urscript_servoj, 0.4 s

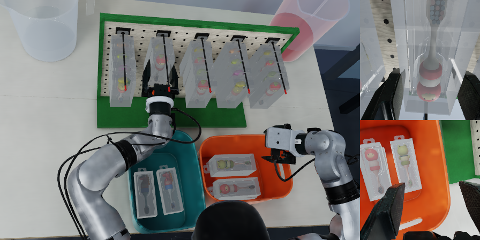R joints -99 -98 72 -5 35 25 78, 285 -217 207, 29 36 -89, 96 -13 26, 60. L joints -99 46 -92 4 87 18 -53, 459 62 274, 100 -5 8, 5 100 1, 49. Camera 8 211 978, 39 -24 -89, -7 -97 23
servoj([-1.7312, -1.7061, 1.2498, -0.0879, 0.6096, 0.4359, 1.3590]) # right
rq_move(70) # right
servoj([-1.7304, 0.8098, -1.6007, 0.0756, 1.5123, 0.3203, -0.9298]) # left
rq_move(104) # left

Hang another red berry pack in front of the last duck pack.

servoj([-1.7817, -1.5240, 1.2847, -0.2329, 0.5193, 0.6496, 1.3565]) # right
servoj([-1.7435, 0.8537, -1.6028, -0.0314, 1.5098, 0.3119, -0.9953]) # left
rq_move(44) # left
